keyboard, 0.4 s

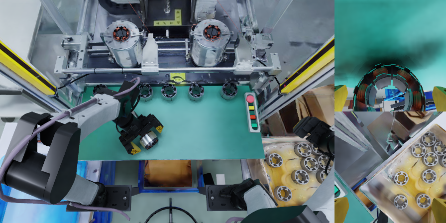R 436 587 127, 28 90 34, 77 0 -64, 85. L -76 707 148, 45 85 -28, 74 -18 65, 91. Camera 944, -1 94 34, 100 1 0

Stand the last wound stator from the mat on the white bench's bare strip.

L> s1 x3
